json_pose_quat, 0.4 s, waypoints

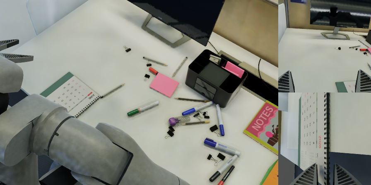R 184 133 6, 33 79 -52, -11 -52 -85, 29. L 344 379 173, 82 -40 -41, -37 -92 14, 118. Camera -159 -395 1074, 50 27 -82, 48 -88 1
{"right": {"position": [0.184, 0.133, 0.006], "rotation": [0.474, -0.862, 0.132, -0.121], "gripper": 0.029}, "left": {"position": [0.344, 0.379, 0.173], "rotation": [0.161, 0.831, -0.124, 0.518], "gripper": 0.118}}

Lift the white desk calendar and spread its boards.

{"right": {"position": [0.184, 0.132, 0.011], "rotation": [0.475, -0.862, 0.131, -0.121], "gripper": 0.000}, "left": {"position": [0.345, 0.379, 0.173], "gripper": 0.120}}
